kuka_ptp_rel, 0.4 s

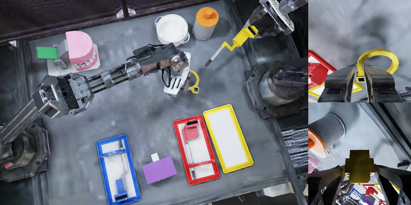R joints -110 -20 50 37 77 9, 199 -403 126, 0 61 -79, -67 -58 -46, 44. L joints 13 53 -49 -14 76 -133, 75 -144 53, -19 -21 -96, 83 -55 -4, 8. Camera -159 20 887, 24 -5 -97, -23 -97 -1

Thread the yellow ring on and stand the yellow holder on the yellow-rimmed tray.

R: GRIP(0.0)
L: PTP_REL {A1 0.00, A2 0.20, A3 -0.09, A4 0.00, A5 -0.10, A6 0.02}
L: GRIP(0.0)
